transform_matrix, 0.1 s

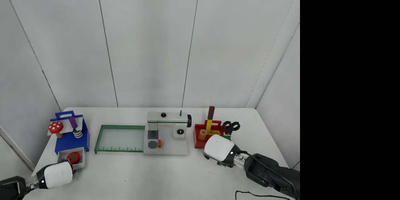R 412 -252 119, 0 0 -100, 59 81 0, 32, tips -60 126 174, -54 181 166, -41 122 106, -59 127 97, -85 124 93. L 400 375 35, 62 14 -77, 21 -98 -1, 37, tips -5 124 186, -6 181 181, 5 124 115, 24 130 113, 45 130 116. Camera 9 5 828, 74 1 -67, 0 -100 -1
right matrix: -0.805 0.593 -0.001 0.412 0.593 0.805 -0.002 -0.252 -0.001 -0.003 -1.000 0.119; gripper: 0.032; thumb: -0.060 0.126 0.174; index: -0.054 0.181 0.166; middle: -0.041 0.122 0.106; ring: -0.059 0.127 0.097; little: -0.085 0.124 0.093
left matrix: 0.755 0.214 0.620 0.400 0.161 -0.977 0.141 0.375 0.636 -0.007 -0.772 0.035; gripper: 0.037; thumb: -0.005 0.124 0.186; index: -0.006 0.181 0.181; middle: 0.005 0.124 0.115; ring: 0.024 0.130 0.113; little: 0.045 0.130 0.116

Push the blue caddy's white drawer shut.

right matrix: -0.805 0.594 -0.002 0.412 0.594 0.805 -0.001 -0.252 0.000 -0.002 -1.000 0.119; gripper: 0.036; index: -0.054 0.180 0.166; ring: -0.058 0.127 0.097
left matrix: 0.751 0.206 0.627 0.410 0.154 -0.979 0.136 0.374 0.642 -0.006 -0.767 0.025; gripper: 0.013; thumb: -0.006 0.127 0.185; index: -0.006 0.176 0.180
